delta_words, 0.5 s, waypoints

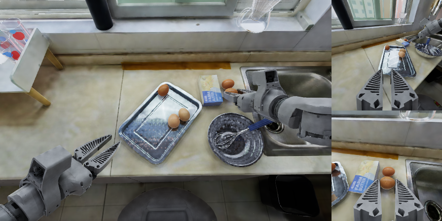R 267 533 352, -13 73 67, 98 1 19, 53. L -163 473 133, 44 57 70, 85 0 -53, 29. Base. Camera 560, 0 89 46, 100 0 0

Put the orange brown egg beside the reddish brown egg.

R right 2 down 4 near 2 tipaway 0 open 15 L right 0 tipaway 0 open 1 B500500500
